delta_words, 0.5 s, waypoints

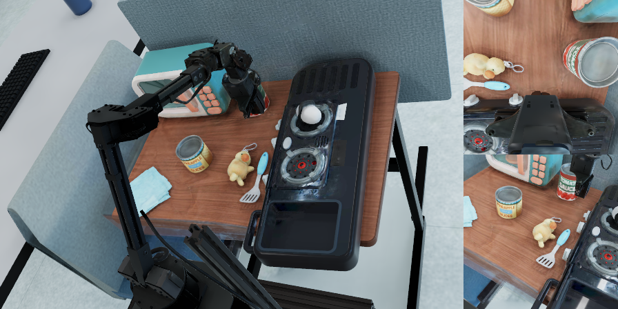R -229 661 707, 0 100 4, 27 -3 96, 0. Camera 743, -31 71 64, 92 40 0

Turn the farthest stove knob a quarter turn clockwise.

R right 16 down 20 away 11 tipleft 1
